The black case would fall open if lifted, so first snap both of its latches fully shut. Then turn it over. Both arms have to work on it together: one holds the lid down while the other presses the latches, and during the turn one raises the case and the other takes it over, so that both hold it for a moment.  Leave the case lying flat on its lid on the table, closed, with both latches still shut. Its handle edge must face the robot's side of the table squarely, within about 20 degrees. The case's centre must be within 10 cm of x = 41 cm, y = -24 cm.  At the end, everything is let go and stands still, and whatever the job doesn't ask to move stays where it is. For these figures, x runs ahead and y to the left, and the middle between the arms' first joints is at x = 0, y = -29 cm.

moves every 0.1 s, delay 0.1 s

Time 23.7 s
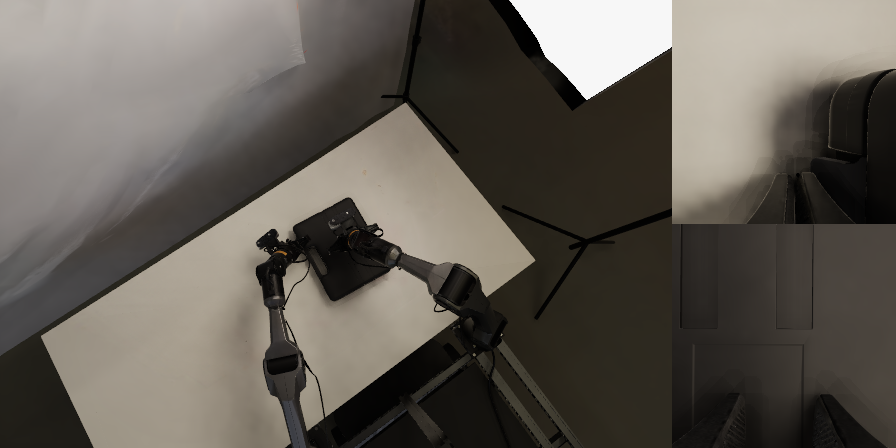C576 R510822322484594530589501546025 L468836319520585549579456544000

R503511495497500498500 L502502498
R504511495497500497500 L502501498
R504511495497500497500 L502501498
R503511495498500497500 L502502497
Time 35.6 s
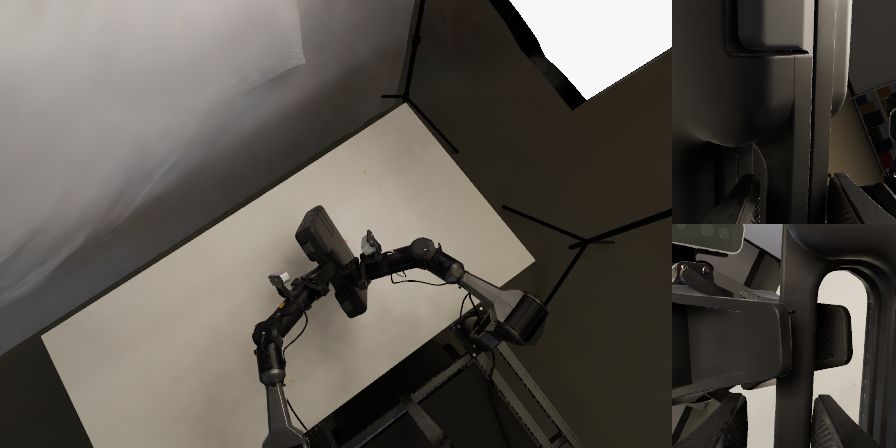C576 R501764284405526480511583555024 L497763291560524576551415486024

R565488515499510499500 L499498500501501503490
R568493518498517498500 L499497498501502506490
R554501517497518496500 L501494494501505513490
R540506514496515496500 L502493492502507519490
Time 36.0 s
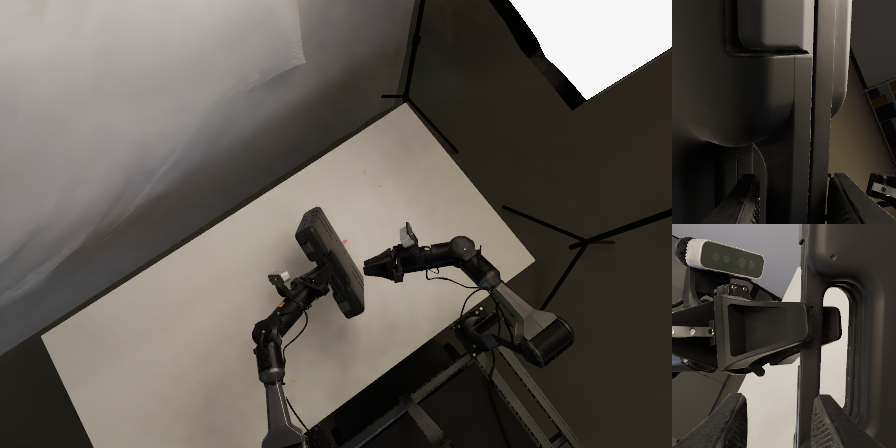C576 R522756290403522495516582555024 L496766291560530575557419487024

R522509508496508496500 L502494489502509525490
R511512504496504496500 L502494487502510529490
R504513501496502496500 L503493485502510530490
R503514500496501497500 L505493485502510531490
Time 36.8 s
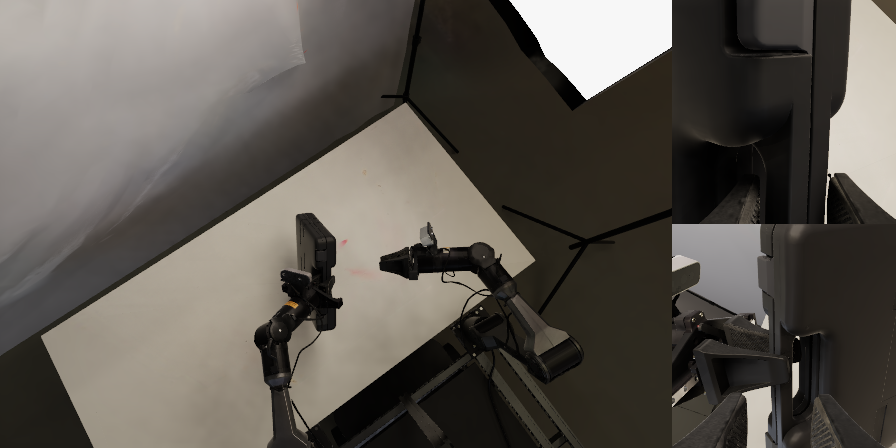C576 R527756291403524501521583552024 L496772283547565560588464470024

R500505502 L498515490505509533490
R500503502 L497520491505509533490
R500502502 L496528492506509534490
R500502502 L495531493507509534490
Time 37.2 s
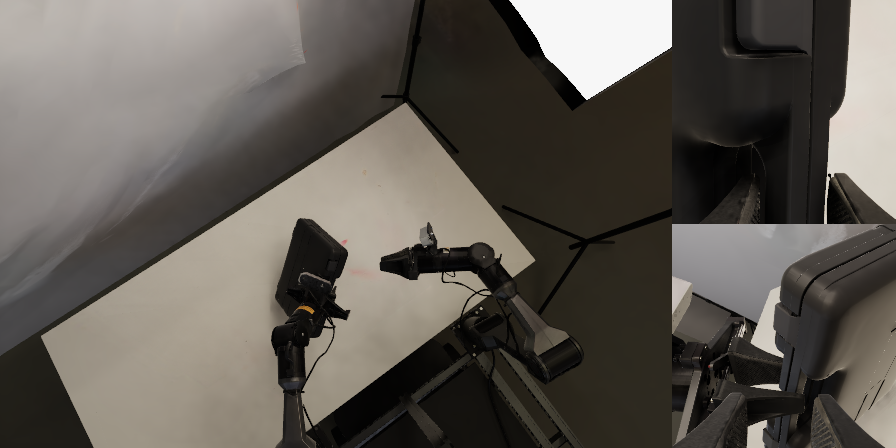C576 R527757291403525501522583551024 L496781278530579553590494458024

R500501502 L494535494508509534490
R500501502 L494537496508510534490
L494540497509510534490
L494543498509511533490
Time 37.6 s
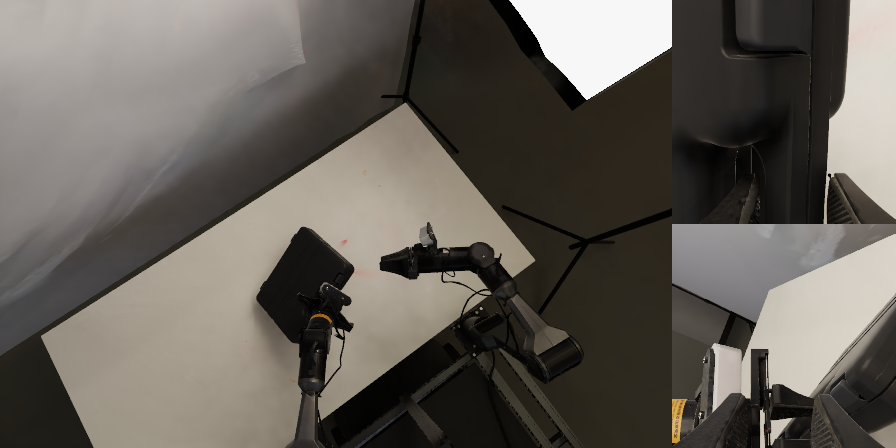C576 R527758291403525501522583550024 L495798272507586550581524447024

L496544500509512531490
L498545501508512529490
L501544502507513526490
L503542501506513523490
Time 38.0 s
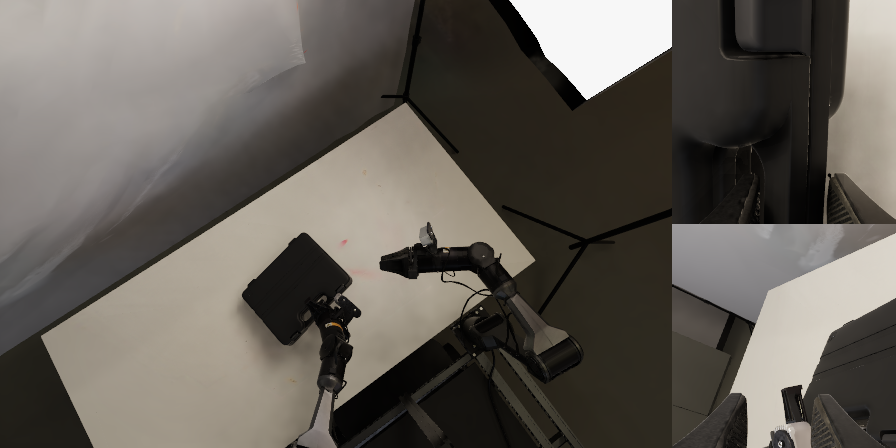C576 R527758291403525501522583550024 L491817268478582554559555441024

L505537502504511516490
L505533502503508511490
L504524502502506507490
L501517500502504505490
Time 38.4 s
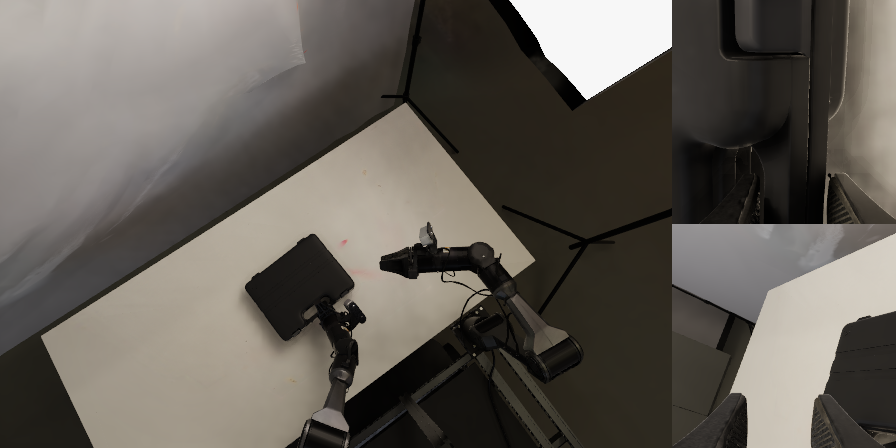C576 R527758291403525501522583550024 L492828269474577558547562438024

L500511500502503503490
L500512498500502503490
L500510497500502503490
L500508496499502503490
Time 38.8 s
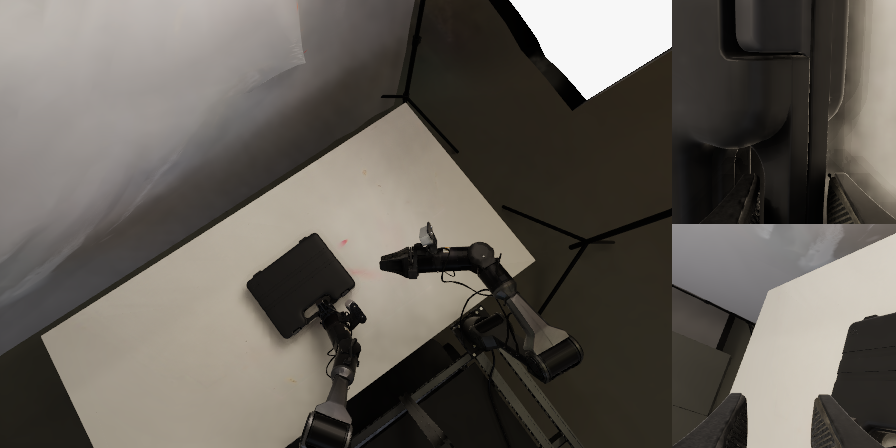C576 R527758291403525501522583550024 L492831270473575560545565439024

L500507496499502502490
L500506495498502502490
L500506495498502502490
L500506495498502502490
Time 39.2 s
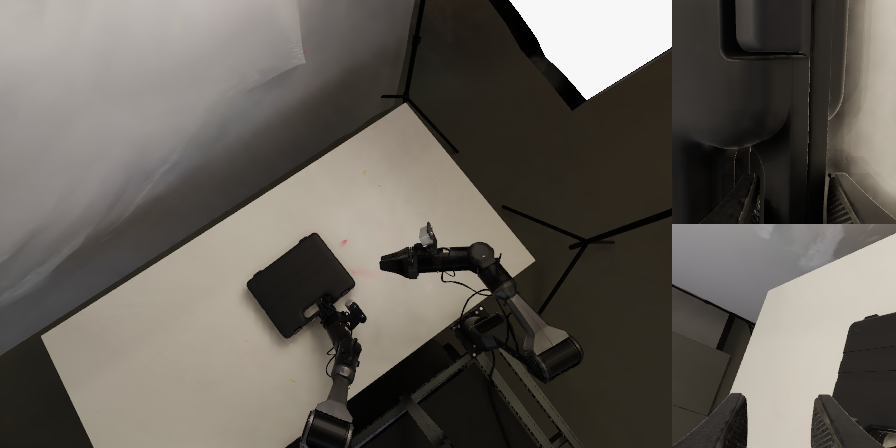C576 R527758291403525501522583550024 L492832270473575560545565439024

L500506495
L500505495
L500505496
L500504496
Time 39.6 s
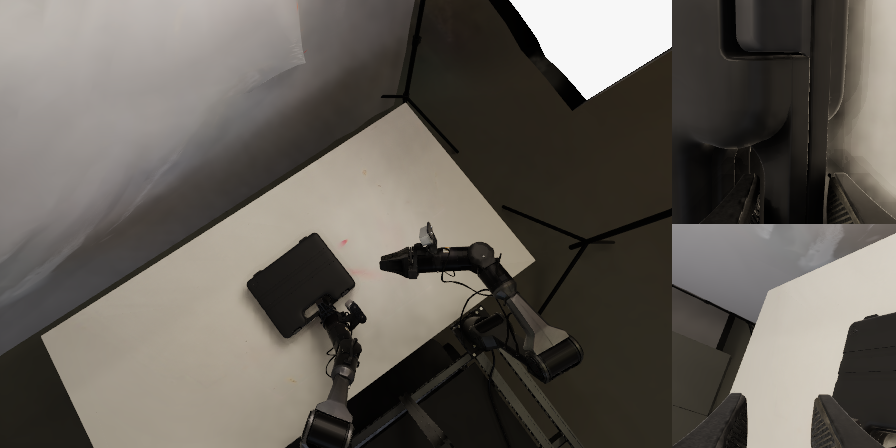C576 R527758291403525501523583550024 L492832270473575561545565439024

L500504496
L500504496
L500504497
L500503497
L500503497
L500503497
L500502498
L500502499
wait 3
L500501499500501501514
L501500498500501501512
L503493493500500500513
L505484490501496496500
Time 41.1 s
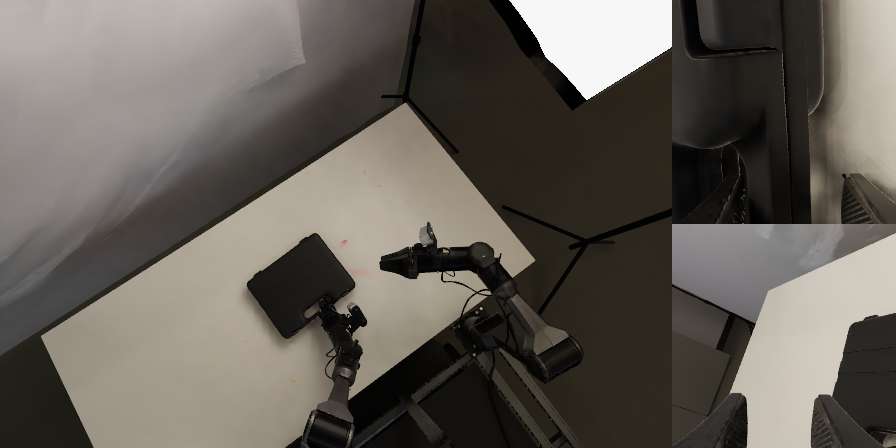C576 R527758291403525501523583550024 L492833268472575560536566434036

L509468483502494494507
L511453481504493494506
L509433488506492494508
L505421495506492494505
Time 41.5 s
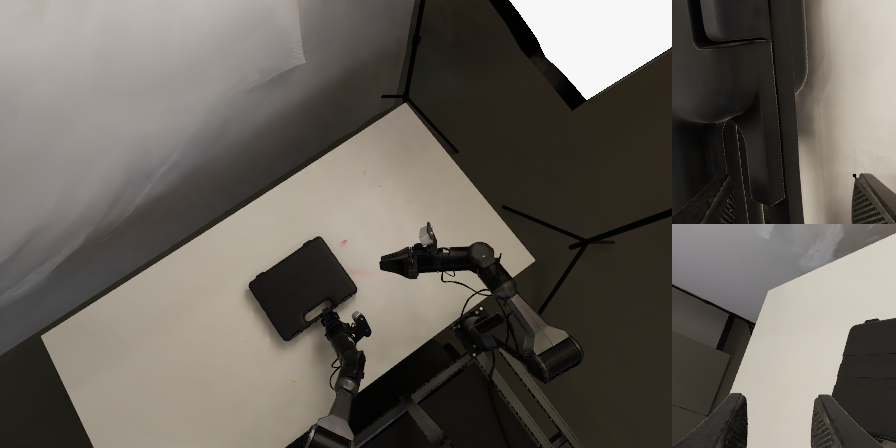C576 R527758291403525501523583550024 L496824260472577558534564431045

L502429500506492493505
L502440503506492493500
L501460505507492493500
L501472506507492493500
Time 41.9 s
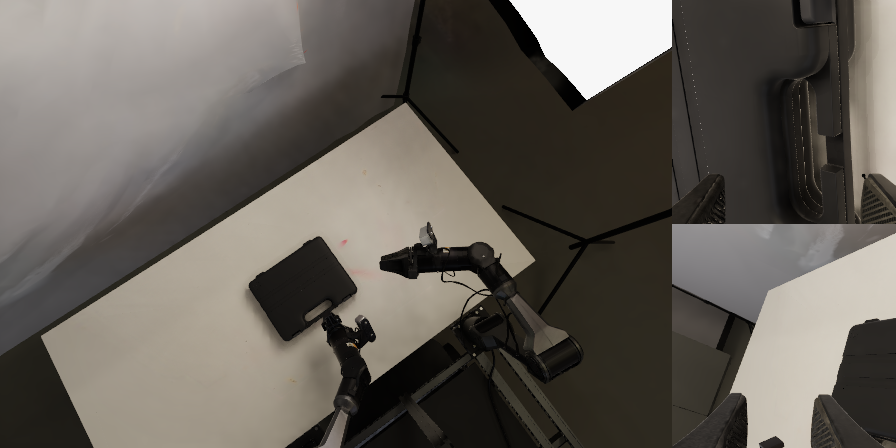C576 R527758291403525501523583550024 L496810258471577557534564431049

L501479508507493492500
L501480509507493492500
L501479509508493492500
L501479510508492492500
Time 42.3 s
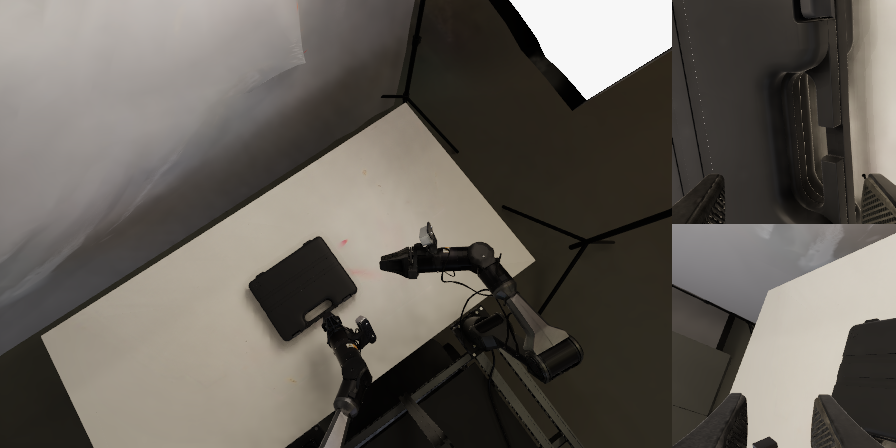C576 R527758291403525501523583550024 L496809258471577557534564431050

L500483508507493493500
L500490505504495495500
L498496502502496497500
hold
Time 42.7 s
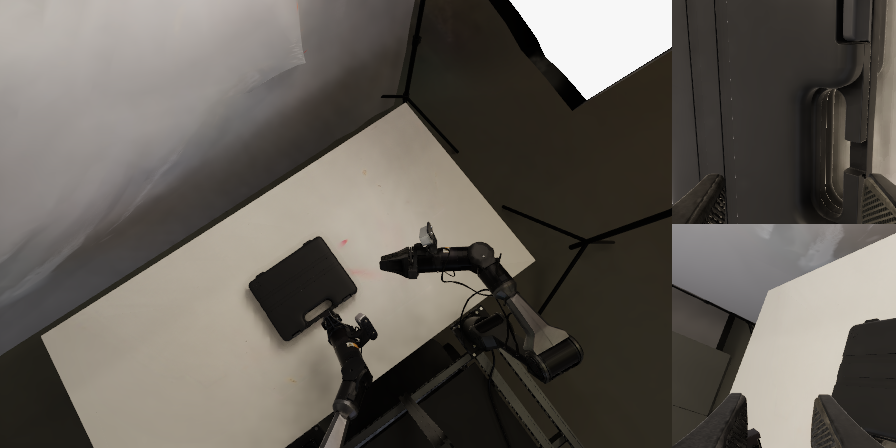C576 R527758291403525501523583550024 L497804260473575560541565436050

hold
hold
hold
hold
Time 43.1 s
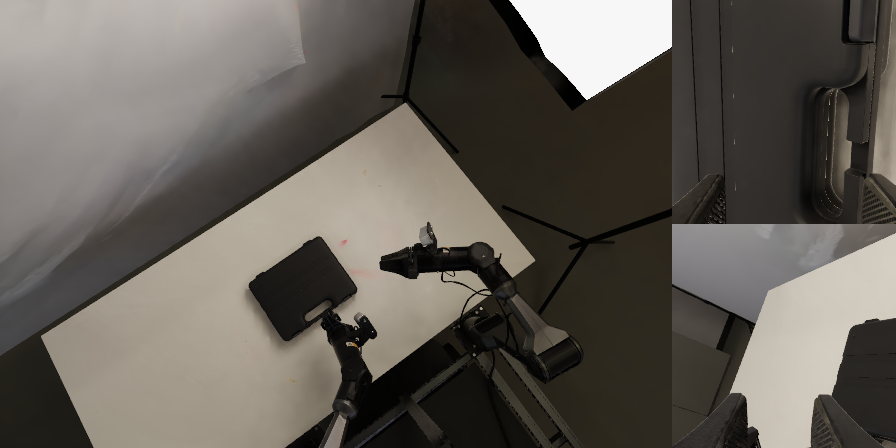C576 R527758291403525501523583550024 L497804260473575560543565437050

hold
hold
hold
hold
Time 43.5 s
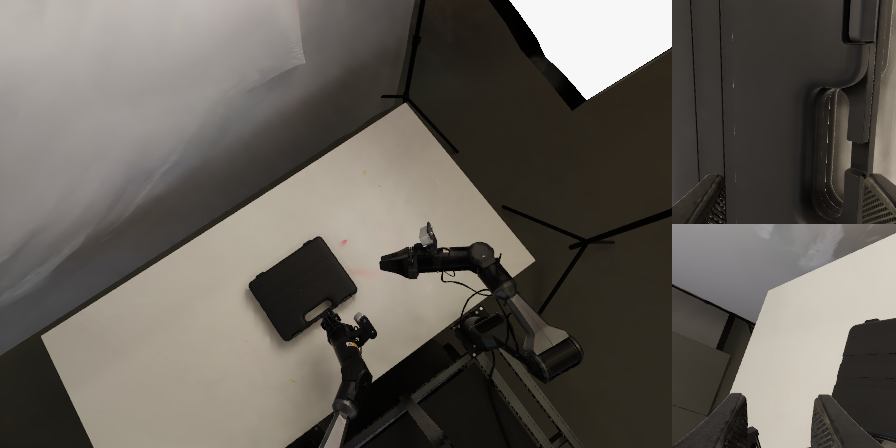C576 R527758291403525501523583550024 L497804260473575560543565437050

hold
hold
hold
hold
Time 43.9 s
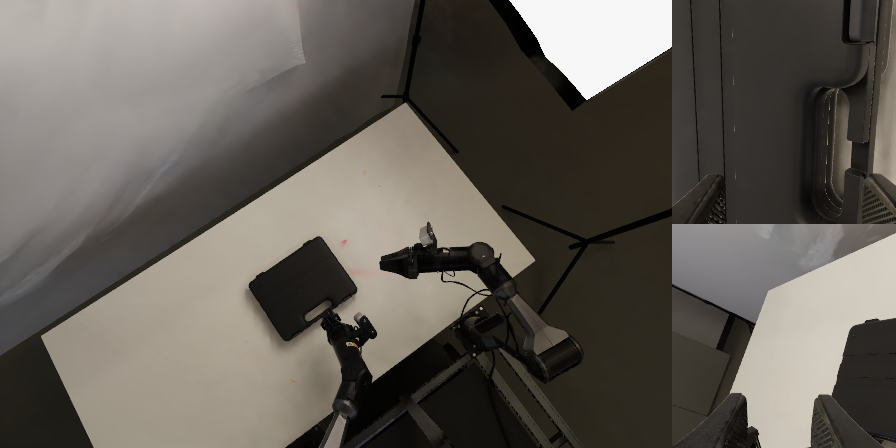C576 R527758291403525501523583550024 L497804260473575560543565437050

hold
hold
hold
hold
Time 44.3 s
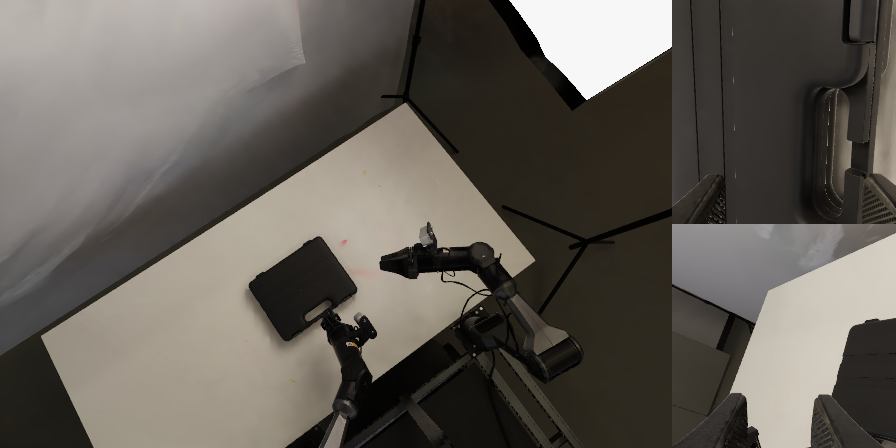C576 R527758291403525501523583550024 L497804260473575560543565437050

done
